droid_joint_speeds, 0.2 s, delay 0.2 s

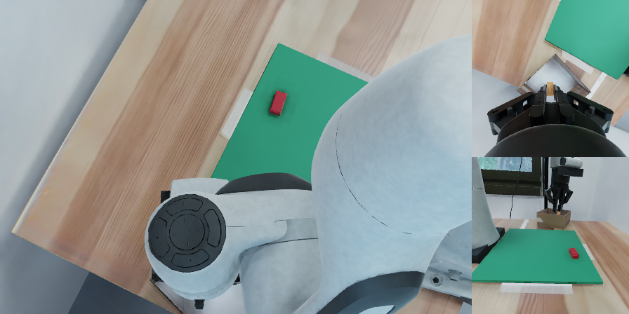R joints 19 -3 22 -167 7 163 53, 258 213 70, -3 0 -100, -90 -44 2, 14. Camera 181 292 1077, 11 -23 -97, -90 -44 0

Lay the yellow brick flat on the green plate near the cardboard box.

[-0.28, -0.04, -0.17, -0.05, -0.11, 0.04, -0.08, 1.00]
